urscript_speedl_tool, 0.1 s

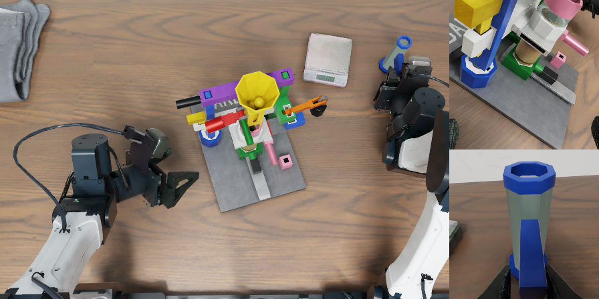R 385 872 485, 8 28 96, 100 0 -9, 24. L -87 806 248, 77 46 44, 63 -41 -66, 90. Camera 925, 0 95 33, 100 0 0

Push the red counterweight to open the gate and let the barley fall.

speedl(in_tool([0.010, 0.001, -0.035, -0.03, 0.02, -0.01]), a=5) # right
rq_move(186) # right
speedl(in_tool([0.000, 0.000, 0.000, 0.00, 0.00, 0.00]), a=5) # left
rq_move(0) # left
